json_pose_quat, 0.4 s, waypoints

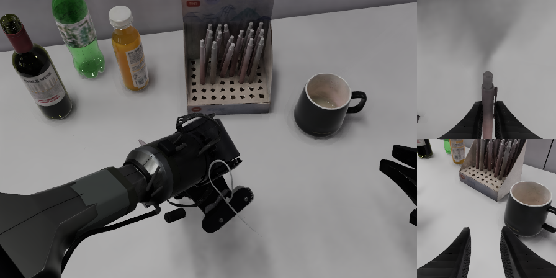R 244 -259 169, 74 57 -36, 61 -79 -1, 25. L 294 52 86, 29 20 -94, -54 84 1, 10. Camera 13 38 697, 49 -7 -87, -13 -99 0
{"right": {"position": [0.244, -0.259, 0.169], "rotation": [0.184, -0.781, -0.264, -0.535], "gripper": 0.025}, "left": {"position": [0.294, 0.052, 0.086], "rotation": [0.169, -0.277, 0.944, 0.054], "gripper": 0.010}}

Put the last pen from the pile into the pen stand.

{"left": {"position": [0.293, 0.048, 0.096], "rotation": [0.169, -0.276, 0.945, 0.049], "gripper": 0.000}}
